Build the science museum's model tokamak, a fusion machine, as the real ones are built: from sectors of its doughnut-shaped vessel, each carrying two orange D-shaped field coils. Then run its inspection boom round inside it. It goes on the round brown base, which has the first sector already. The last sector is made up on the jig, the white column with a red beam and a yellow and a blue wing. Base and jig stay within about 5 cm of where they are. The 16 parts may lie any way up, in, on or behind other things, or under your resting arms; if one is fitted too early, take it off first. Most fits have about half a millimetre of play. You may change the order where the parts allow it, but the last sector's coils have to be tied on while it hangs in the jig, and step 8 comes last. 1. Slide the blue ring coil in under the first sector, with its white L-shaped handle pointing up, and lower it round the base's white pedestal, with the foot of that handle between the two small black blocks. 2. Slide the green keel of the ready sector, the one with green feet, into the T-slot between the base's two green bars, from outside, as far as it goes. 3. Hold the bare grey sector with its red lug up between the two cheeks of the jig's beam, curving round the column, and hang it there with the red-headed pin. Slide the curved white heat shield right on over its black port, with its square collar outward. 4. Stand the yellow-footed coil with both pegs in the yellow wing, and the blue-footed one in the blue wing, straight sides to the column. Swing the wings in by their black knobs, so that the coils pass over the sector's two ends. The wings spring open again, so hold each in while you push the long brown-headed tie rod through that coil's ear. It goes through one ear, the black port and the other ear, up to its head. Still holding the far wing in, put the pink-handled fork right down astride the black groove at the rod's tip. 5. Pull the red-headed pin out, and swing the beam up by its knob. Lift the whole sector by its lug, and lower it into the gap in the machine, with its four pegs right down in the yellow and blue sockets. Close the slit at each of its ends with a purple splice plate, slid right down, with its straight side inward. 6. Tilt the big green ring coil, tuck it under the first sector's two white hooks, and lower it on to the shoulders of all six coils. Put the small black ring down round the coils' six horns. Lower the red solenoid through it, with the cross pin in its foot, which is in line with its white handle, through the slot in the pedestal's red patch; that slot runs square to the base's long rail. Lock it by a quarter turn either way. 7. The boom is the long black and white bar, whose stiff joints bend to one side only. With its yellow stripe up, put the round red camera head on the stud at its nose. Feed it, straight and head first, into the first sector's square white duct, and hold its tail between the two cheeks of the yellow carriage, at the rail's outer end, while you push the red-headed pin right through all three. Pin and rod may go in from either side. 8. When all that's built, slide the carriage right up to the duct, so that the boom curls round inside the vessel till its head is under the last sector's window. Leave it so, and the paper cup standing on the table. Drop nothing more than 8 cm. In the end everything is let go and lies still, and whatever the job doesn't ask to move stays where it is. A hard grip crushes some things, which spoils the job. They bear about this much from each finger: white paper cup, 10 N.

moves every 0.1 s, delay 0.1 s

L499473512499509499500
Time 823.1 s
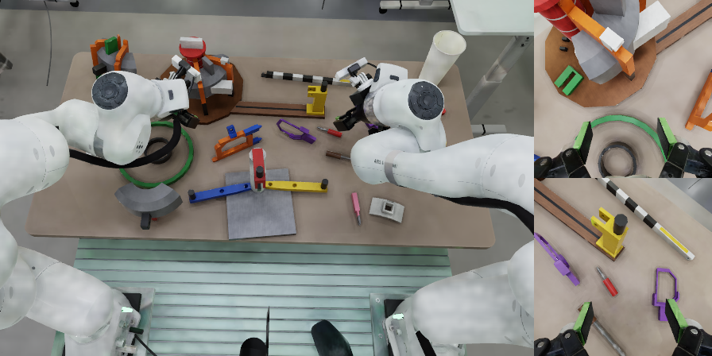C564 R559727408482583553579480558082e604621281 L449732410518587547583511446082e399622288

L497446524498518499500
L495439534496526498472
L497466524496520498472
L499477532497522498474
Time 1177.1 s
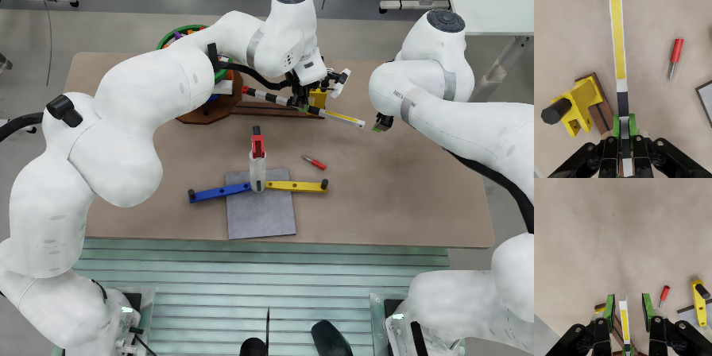C564 R574723396491600503465500406032e599621280 L529734415515599494465499406013e438647334

hold
hold
L498500504500497500490
L496499508500494500490
L495499511500494500490
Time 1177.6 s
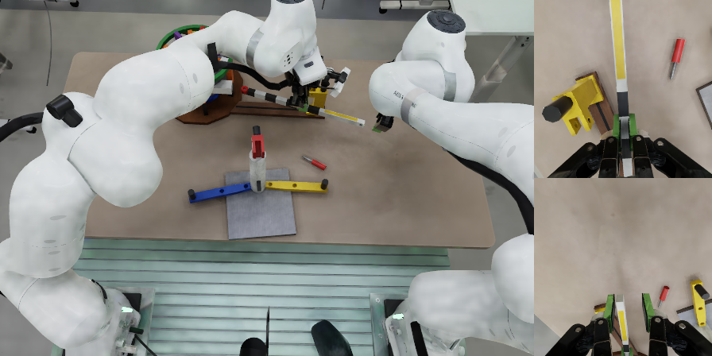C564 R574723395491600503465500406032e599621280 L529734416516599494468500405013e438647334

L496499510500494500490
L499500506500496500490
L499500505500497500490
L499499506500496500490
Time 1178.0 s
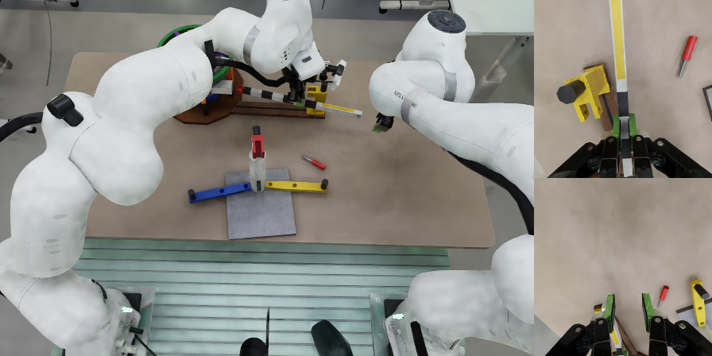C564 R574723395491600503465500406032e599621280 L527734419516599496475500403013e438647334

L497499507500496500490
L497499506500496500490
L498500506500496500490
L498499507500496500490
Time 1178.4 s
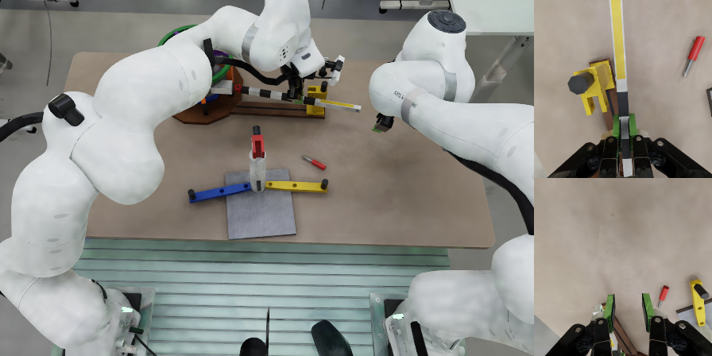C564 R574723395491600503465500406032e599621280 L526734422516599497480500402013e438648335

L499500505
hold
hold
hold
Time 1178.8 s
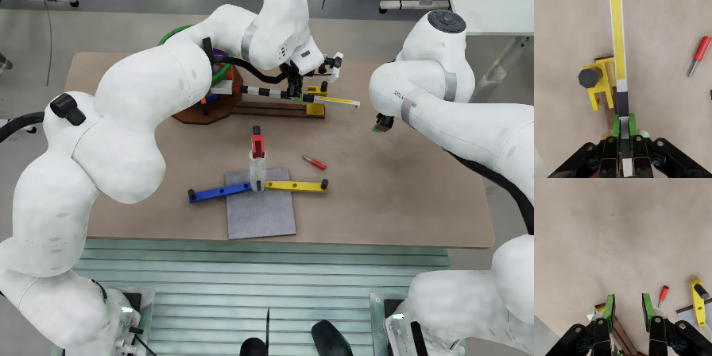C564 R574723395491600503465500406032e599621280 L526734424516599498483500401013e438648335

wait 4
L498499500
L496499500
L494499500
L493499500
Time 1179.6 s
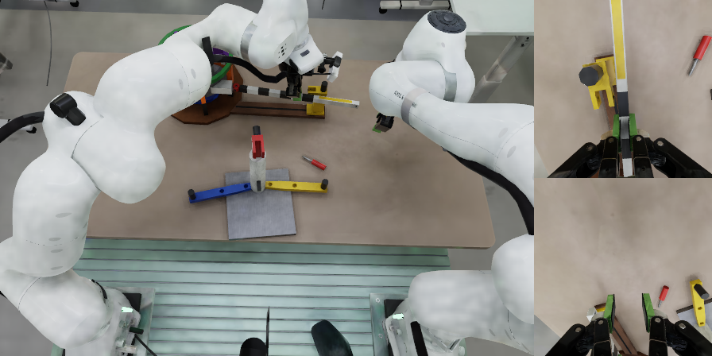C564 R574723395491600503465500406032e599621280 L525734424516599497483500401013e438648335

L493500500500499500490
L493500501
L493500501
L493499501
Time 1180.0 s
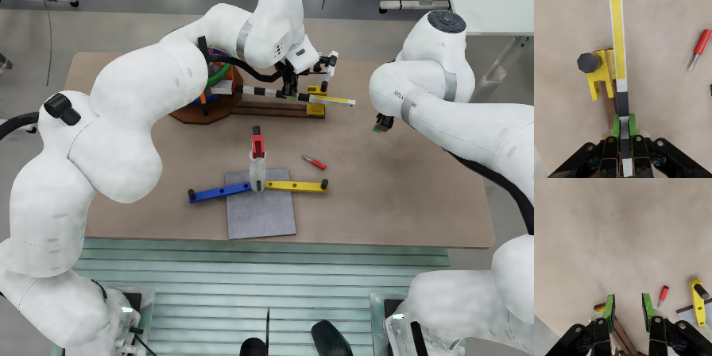C564 R574723395491600503465500406032e599621280 L522734424515599497484500401013e437647335

L492500500
L492500500500499500490
L494500500
L495500500
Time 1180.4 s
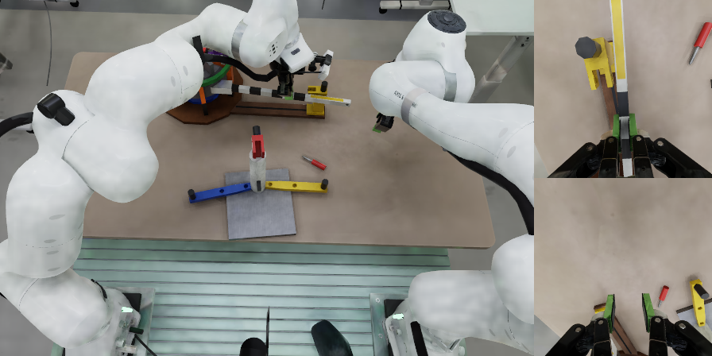C564 R574723395491600503465500406032e599621280 L520734425515599497485500401013e435646334

L493500501
L493499500
L496499500
hold
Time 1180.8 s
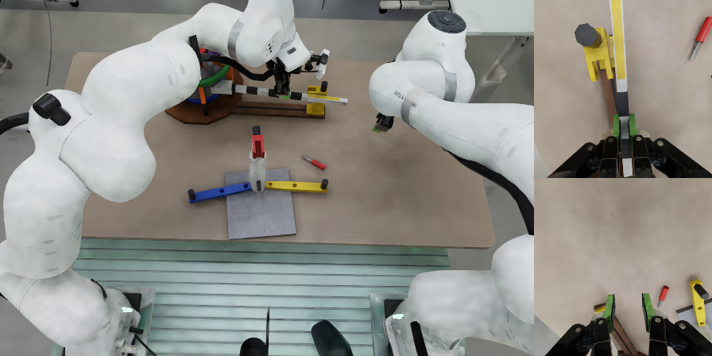C564 R574723395491600503465500406032e599621280 L517734425515599497485499401013e435645334

hold
hold
L493500500500499500490
L486500501
L481500502
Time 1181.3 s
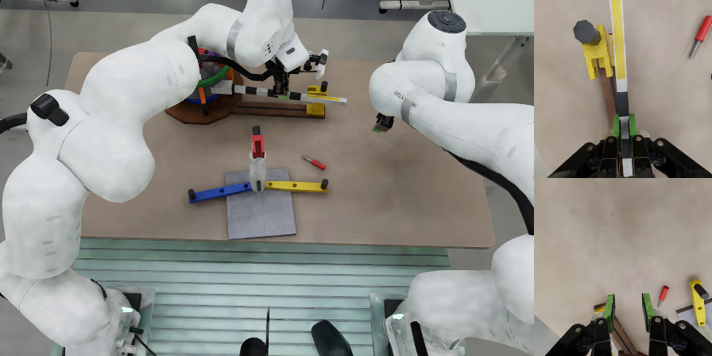C564 R574723395491600503465500406032e599621280 L516734425515599497486499401013e434644334

L482500502501499500490
L483500502
L482500502
L480500503
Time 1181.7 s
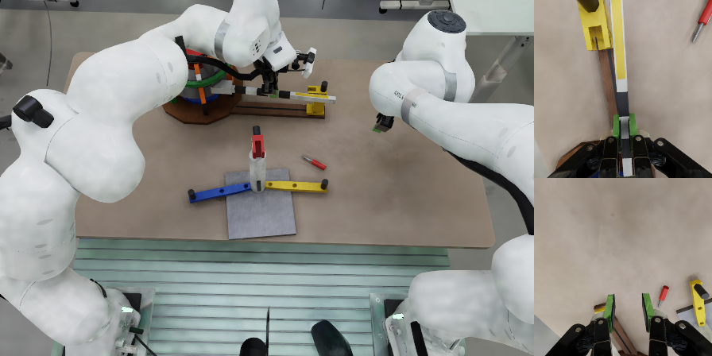C564 R574723395491600503465500406032e599621280 L509734426515599498487500401013e431642332

L480500503
L481500502
L477500503
L481500503500499500490
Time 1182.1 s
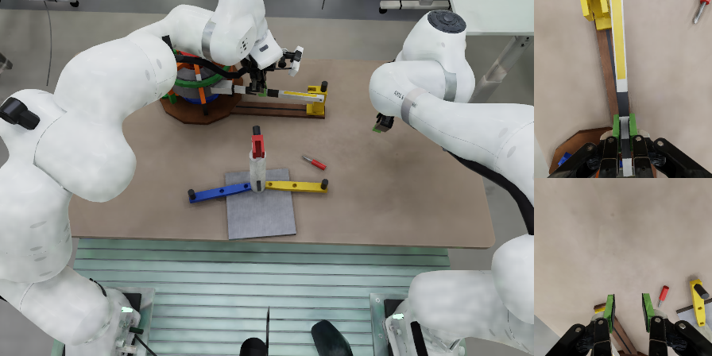C564 R574723395491600503465500406032e599621280 L501734427515599498487500401013e428639331

L484500502
L486500501
L490500501
L492500501
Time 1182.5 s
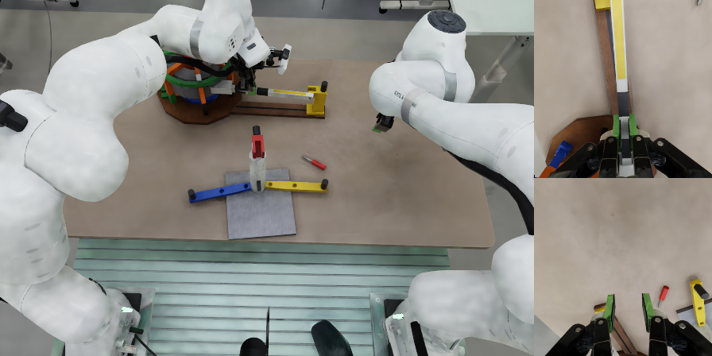C564 R574723395491600503465500406032e599621280 L495734428515599498488500401013e425638330

L491500501
L492500501
L494500501
L492500501
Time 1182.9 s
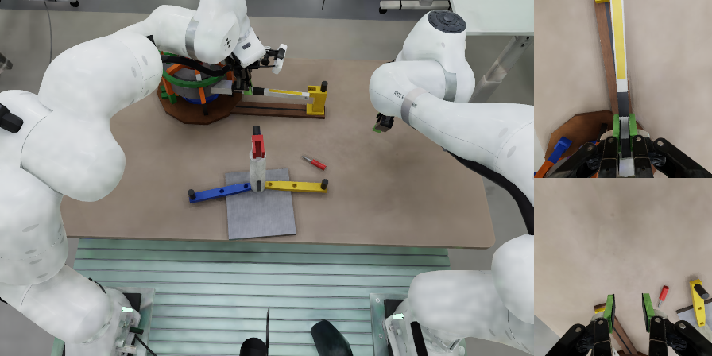C564 R574723395491600503465500406032e599621280 L492734429515599498488500401013e424637329

L493500501
L497500501500498499490
L500500502500496499490
L500500503500495500490
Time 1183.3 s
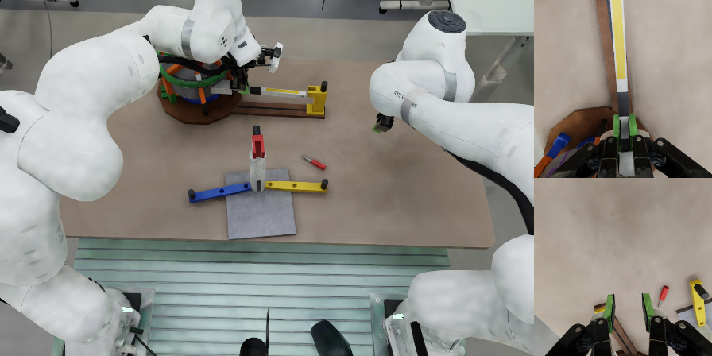C564 R574723395491600503465500406032e599621280 L490734429516599498490500401013e423637329

L500500503500496500490
L500500502
hold
hold
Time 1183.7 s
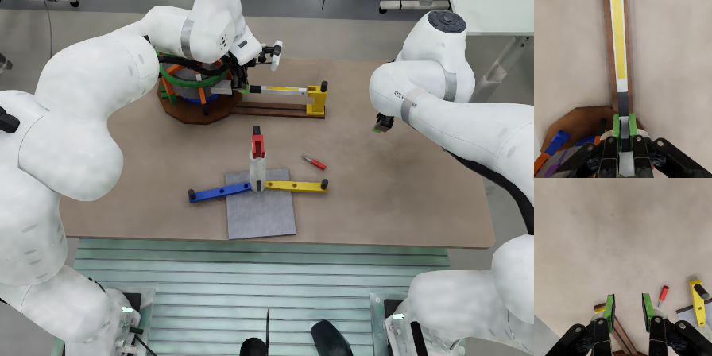C564 R574723395491600503465500406032e599621280 L490734430516599499494500400013e424637329

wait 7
L502500500
L505500500499500501490
L505500500
L503500500
hold
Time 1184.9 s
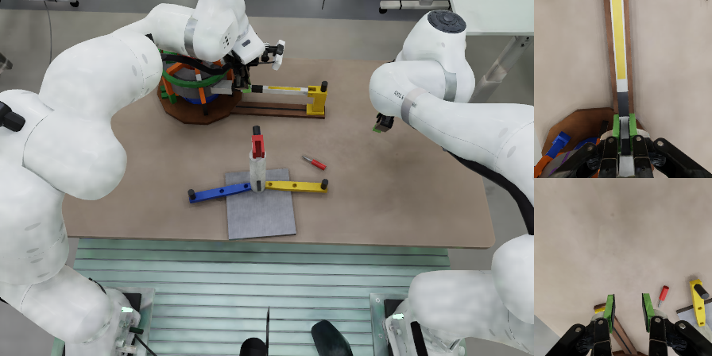C564 R574723395491600503465500406032e599621280 L491734430515599498494499400013e424638330

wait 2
L501500500500499500490
hold
L502500500
L502500500
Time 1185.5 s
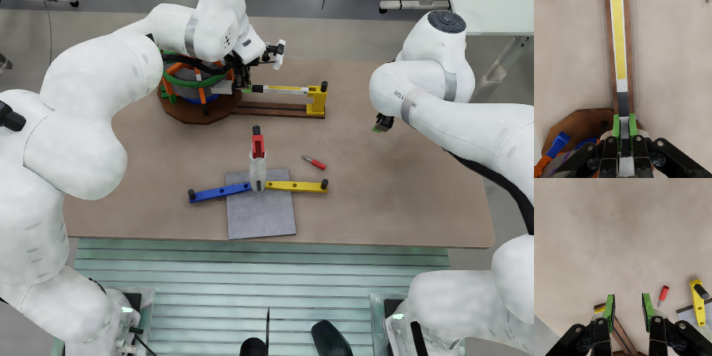C564 R574723395491600503465500406032e599621280 L492734430515599498495499400013e425638330

L503500500
L505500499
L507500499
L507500499
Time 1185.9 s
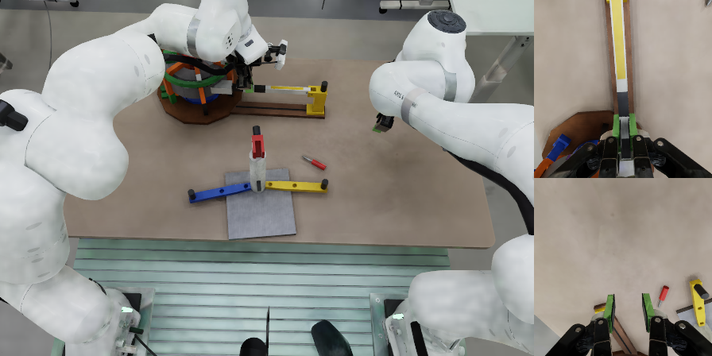C564 R574723395491600503465500406032e599621280 L493734430515599499495499400013e425638330

L507500500
L503500500
hold
hold
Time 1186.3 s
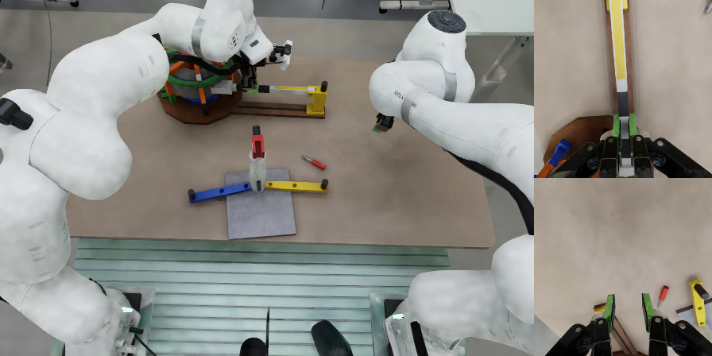C564 R574723395491600503465500406032e599621280 L496734430515599499495499400013e426639331

hold
hold
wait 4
R494504497500483499500
R488508495501466499500
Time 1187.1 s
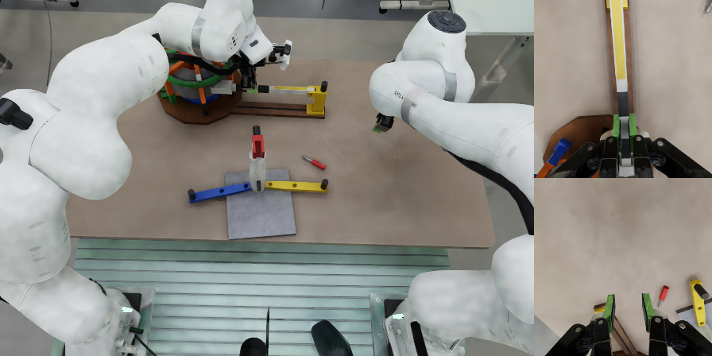C564 R574723395491600503470500404032e600621280 L495734430515599498495499400013e426639331

R483510494501461499500
R485510496502460500500
R485510495502460500500
R485511495501461500500
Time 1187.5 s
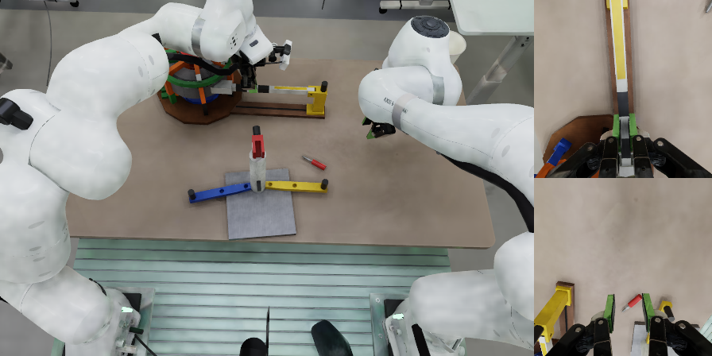C564 R568726392492600500527502404032e600621282 L495734430515599498495499400013e426639331

R485511495501461499504
R485510496502460499500
R485509496502460499506
R485510495501461499500
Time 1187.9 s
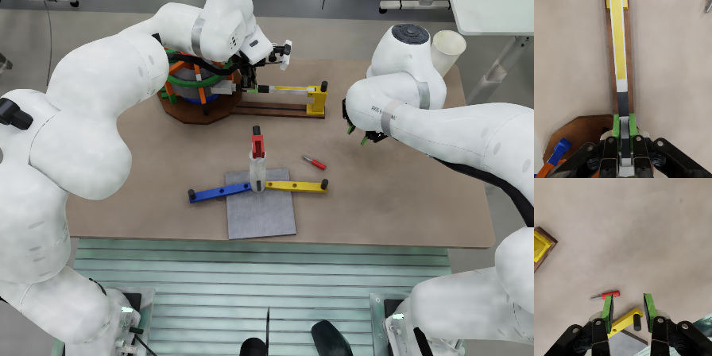C564 R561730389494600498577503436037e601621285 L495734430515599498495499400013e426639331

R484511495501461499500
R484510496502461500500
R484510496502461500500
R485510495501460499500
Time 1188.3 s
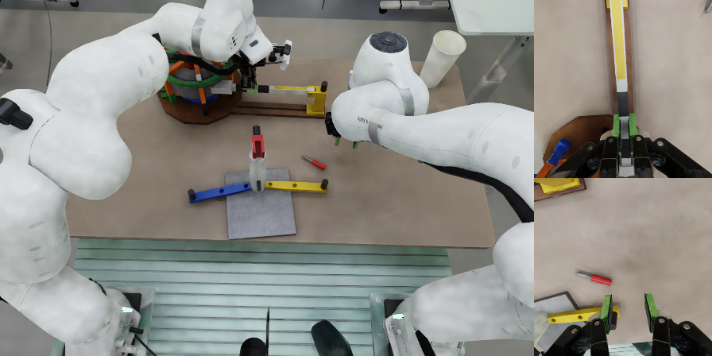C564 R554734387496600497599503490039e600621287 L495734430515599498495499400013e426639331

R485511495501460499500
R484510496502461500500
R485510496502461500500
R485510495502461499500
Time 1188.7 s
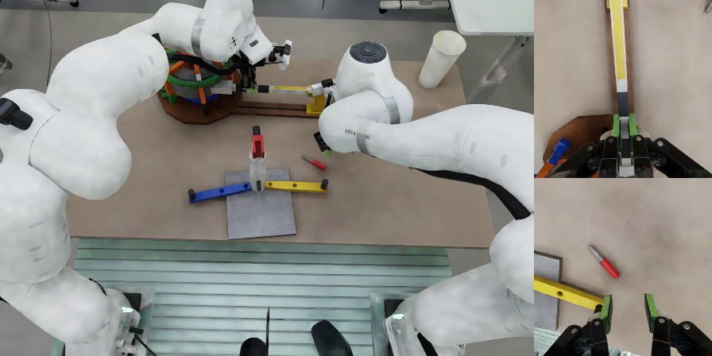C564 R548738384499600498588502548039e599621290 L495734430515599498495499400013e426639331

R488509497501468499500
R490507498501474500500
R494505499501481500500
R495504499501488500500
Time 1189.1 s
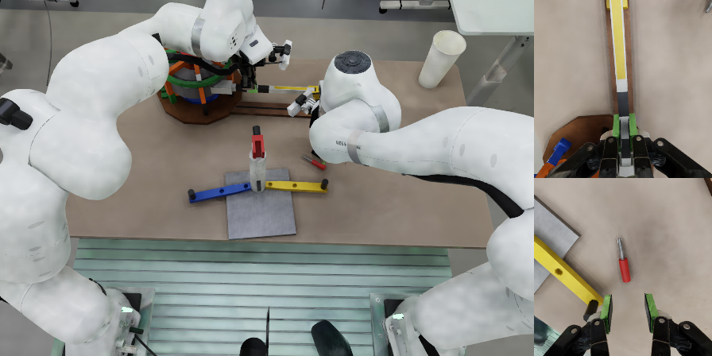C564 R543741382500600500558500581039e598621291 L495734430515599498495499400013e426639331

R499503500500495499500
R499501501
hold
hold
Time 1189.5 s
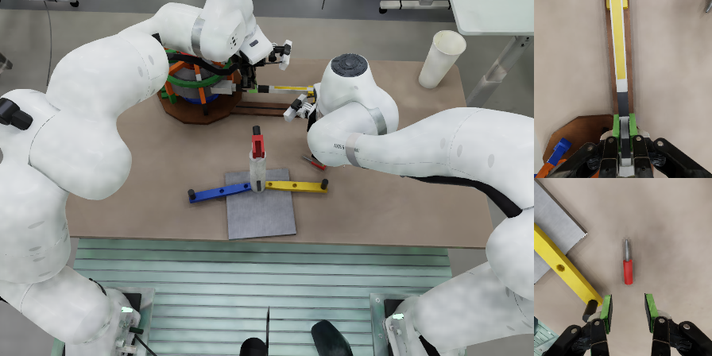C564 R542742382501600500552500586039e598622292 L495734430515599498495499400013e426639331

hold
hold
hold
R500513501
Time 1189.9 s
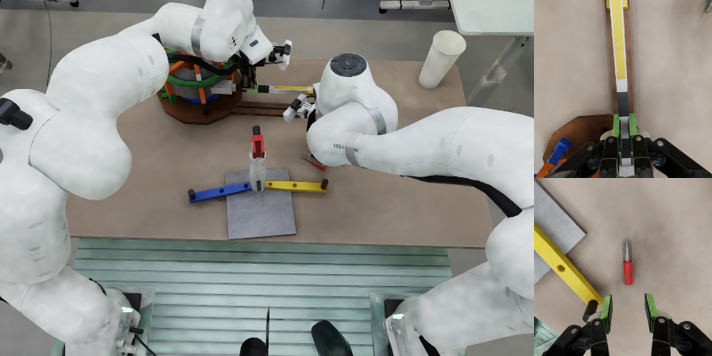C564 R542742382501600500552500585039e597622293 L495734430515599498495499400013e426639331

R501523501501500501500
R500527502
R500514501
R500507500
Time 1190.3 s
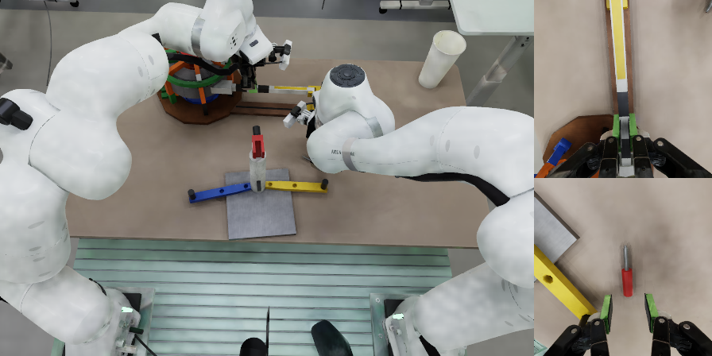C564 R542750382500600501552500585039e596622296 L495734430515599498495499400013e426639331

R500509500
R500513500
R500511501
R500507501
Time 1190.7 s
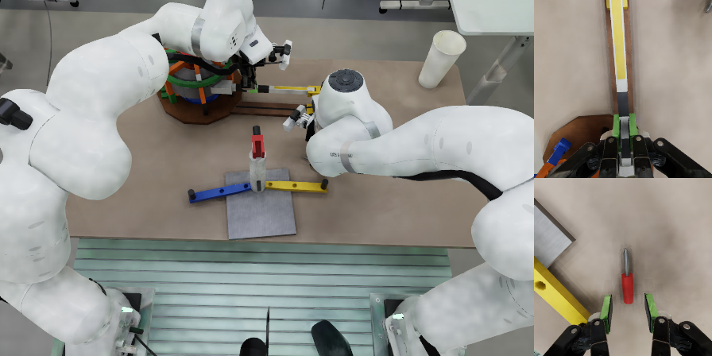C564 R542754382500600500552500585039e595623298 L495734430515599498495499400013e426639331

R500504500
R500505500
R500506500
R500508500
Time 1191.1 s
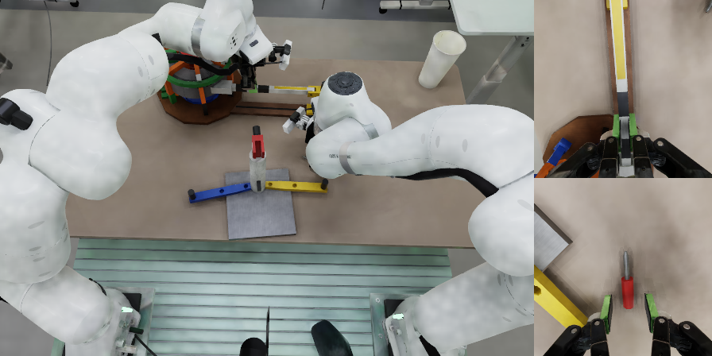C564 R542755382500600500552500585039e594623300 L495734430515599498495499400013e426639331

R500506500
R500502501
hold
R500499500500500500461
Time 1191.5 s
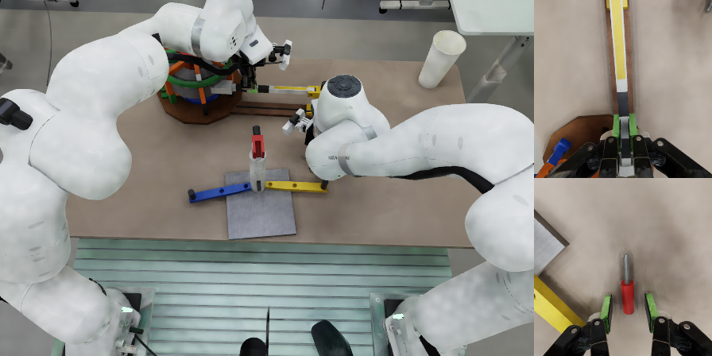C564 R542757382500600501552500585039e594623301 L495734430515599498495499400013e426639331

R501500500500500500461
R501500500500500500463
R501500500500500500472
R501500499500500500480
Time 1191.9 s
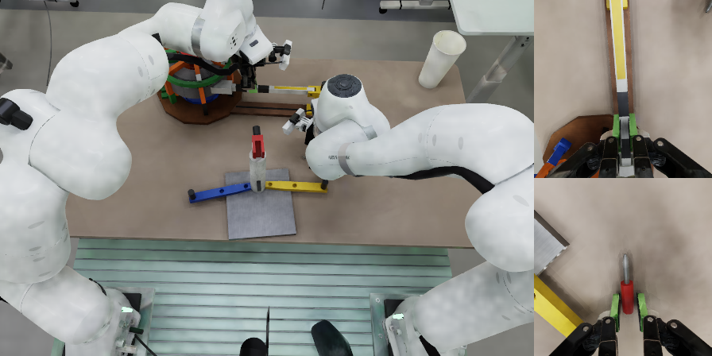C564 R542757382500600501552500585017e594623301 L495734430515599498495499400013e426639331

R500500499500500500486
R500500499500500500486
R500500500500500500486
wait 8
R500492500
R500484500
R500471500500501501490
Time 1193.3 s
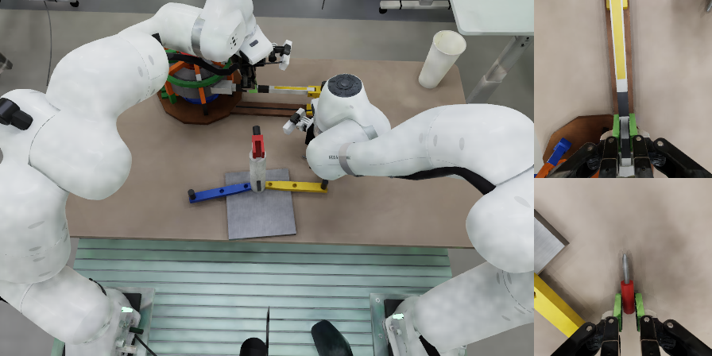C564 R543756382500600501552499585014e594623300 L495734430515599498495499400013e426639331

R499465500
R497453504498506503490
R496444508496511505490
R493438517494520510490
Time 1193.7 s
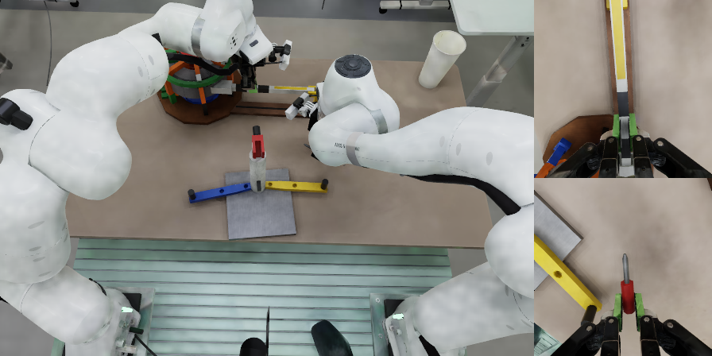C564 R542740384497600500558502582014e598622292 L495734430515599498495499400013e426639331

R491440522492527513490
R488460527491532516490
R487477529491534516490
R487504531491534517490
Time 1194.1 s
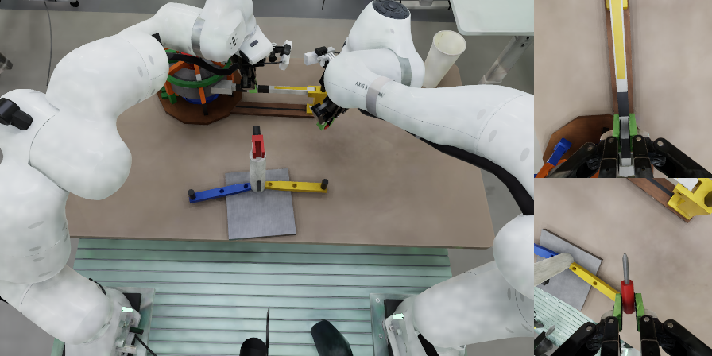C564 R539719393476597495584523550014e600621291 L495734430515599498495499400013e426639331

R486516531491534517490
R489530525493529514490
R490535520495523511490
R492528511497514507490
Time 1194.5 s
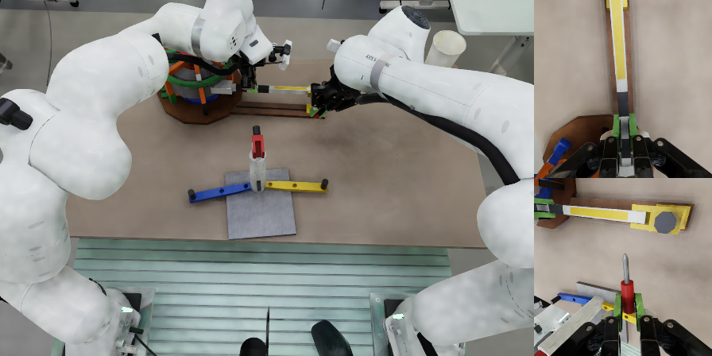C564 R535727404455589500589545505014e598623299 L495734430515599498495499400013e426639331

R495519507499507504490
R496505503
R497501501
R498499501
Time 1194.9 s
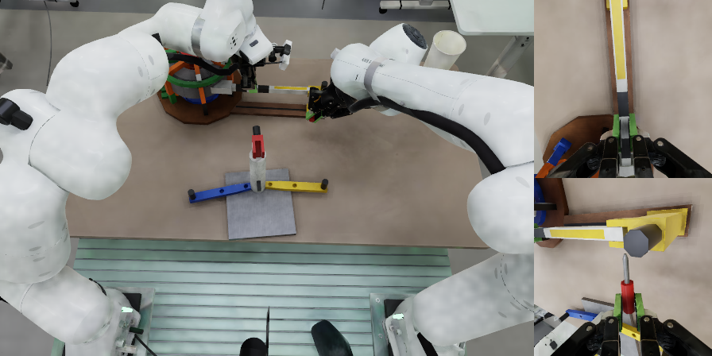C564 R533734407451587503587549495014e597624304 L495734430515599498495499400013e426639331

R498499501
hold
hold
hold
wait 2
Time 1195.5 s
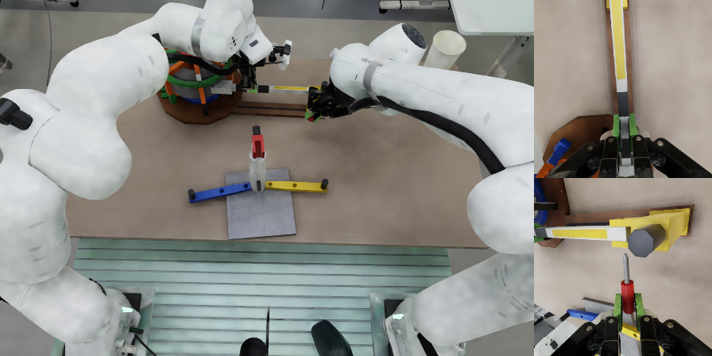C564 R533733407451587503587550495014e597624304 L495734430515599498495499400013e426639331

hold
hold
hold
L501500500
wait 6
R501500502
R502501505
R502501507
R501501506
R501499506
R501499506
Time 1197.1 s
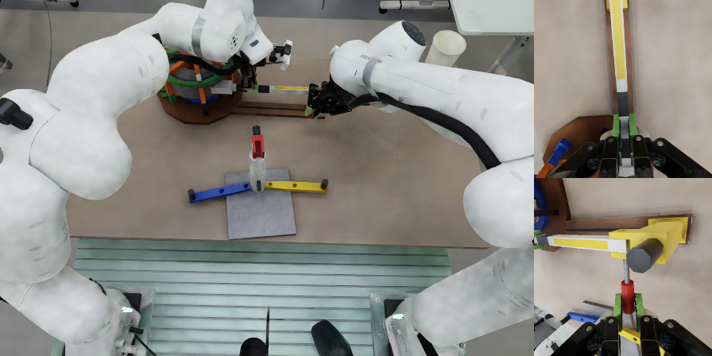C564 R533734410450587503587550495014e596624306 L496734430515599498495499400013e426639331

R502500506
R502500506
R502500507
R502500508
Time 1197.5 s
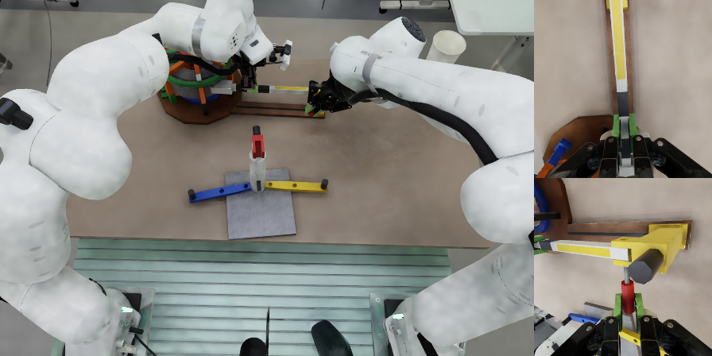C564 R533734412450587503587550495014e596625308 L496734430515599498495499400013e426639331

R501500505
hold
hold
hold
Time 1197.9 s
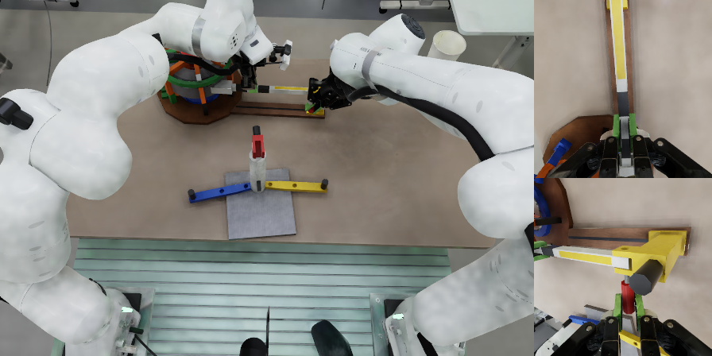C564 R533734414450587503587550495014e595625309 L496734430515599498495499400013e426639331

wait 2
L500500500500500500525
L500500501500500500525
L500500501500500500525
L498502499500500501516
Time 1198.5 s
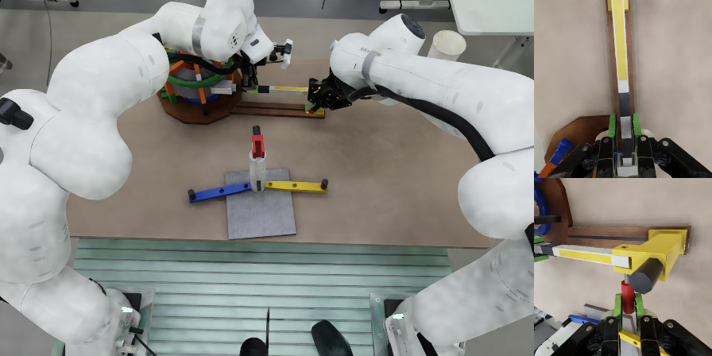C564 R533734413450587503587550495014e595625309 L496733430515599499495499400026e426639331

L498502500500500500507
hold
hold
hold
